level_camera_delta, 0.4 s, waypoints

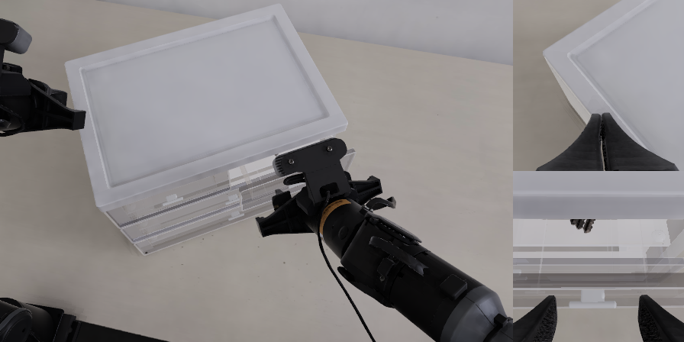R 64 536 237, -23 74 63, 94 -1 35, 56. L -253 426 314, 20 77 61, 95 -1 -31, 0. Camera 708, 0 89 45, 100 0 0

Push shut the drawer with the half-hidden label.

R486495527503499502501 L500500500500500500500
